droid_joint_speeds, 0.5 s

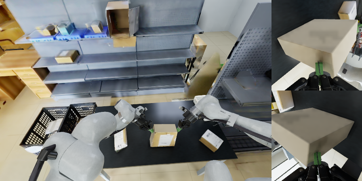R joints 81 -61 -88 -138 -19 111 7, 384 -252 194, -31 65 -69, 7 -71 -70, 0. L joints -18 5 -11 -131 -59 122 24, 385 -53 204, -29 -68 -68, -8 -69 72, 0. Camera -49 57 1103, 69 0 -72, -4 -100 -4

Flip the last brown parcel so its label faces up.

[0.59, -0.07, -0.36, 0.66, 0.09, -0.29, 0.08, 1.00, 0.07, 0.51, 0.07, 0.62, 0.14, -0.35, -0.23, 1.00]
